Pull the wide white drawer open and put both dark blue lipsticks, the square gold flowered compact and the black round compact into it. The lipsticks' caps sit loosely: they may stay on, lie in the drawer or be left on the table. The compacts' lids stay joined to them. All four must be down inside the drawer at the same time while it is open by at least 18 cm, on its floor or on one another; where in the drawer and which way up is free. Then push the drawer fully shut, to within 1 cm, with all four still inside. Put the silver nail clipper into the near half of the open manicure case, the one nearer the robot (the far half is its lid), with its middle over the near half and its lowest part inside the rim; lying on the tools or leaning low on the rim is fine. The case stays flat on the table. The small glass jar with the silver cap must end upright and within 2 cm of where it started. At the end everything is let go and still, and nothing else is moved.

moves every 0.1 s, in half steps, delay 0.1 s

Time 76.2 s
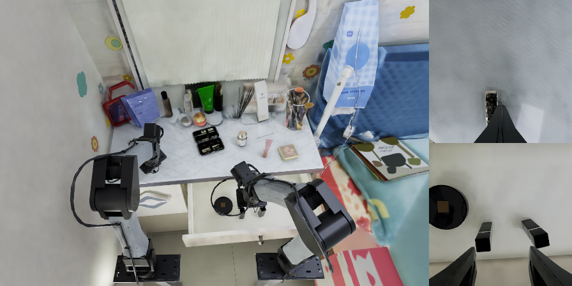C556 R531732341508598519599491504052 L430728378477593528570496571000

R530428552499498508508 L502464496
R532430554503498508505 L500438506502504500500
R534430554505498508507 L501420516508504501500
R536432553507496508505 L501418512506504502500
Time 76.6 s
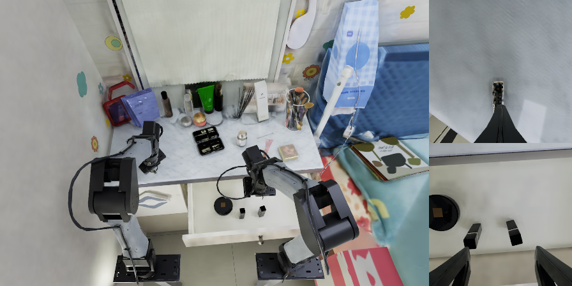C556 R538724347509599514599490503063 L430722376478594525570498571000

R539434557511496509508 L517436513502518502500
R541438557513494509506 L531448518500530500500
R543444557513494511508 L546478521494542500500
R545446559515494511505 L558502522490550501500
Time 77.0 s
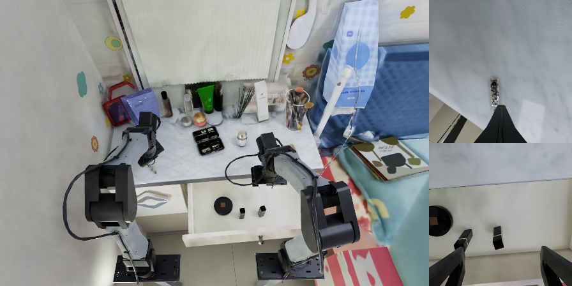C556 R546717354508598516600491502073 L431712378479594527574497567000

R547452559515496513507 L566512525490558501500
R549458556513496513505 L566520525488560501500
R550468554511494515507 L568524523488562501500
R552472554511494515505 L570524525488562501500
